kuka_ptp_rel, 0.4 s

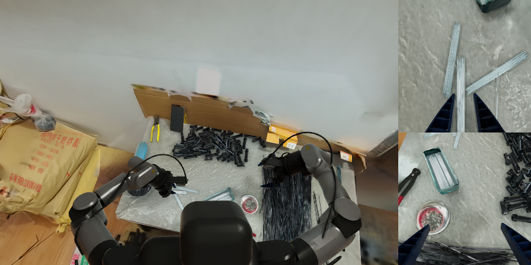R joints -46 -73 46 -65 59 -75 -6, 394 -311 172, 2 59 -81, 100 -4 0, 98. L joints -53 47 -61 -81 -92 -60 -32, 371 105 60, -5 -43 -90, -100 5 3, 24. Camera -12 15 1313, 49 -3 -87, -4 -100 2

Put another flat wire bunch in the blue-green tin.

R: GRIP(97.6)
L: PTP_REL {A1 0.73, A2 0.90, A3 1.13, A4 0.29, A5 -0.04, A6 -0.70, A7 2.94}
L: GRIP(23.8)
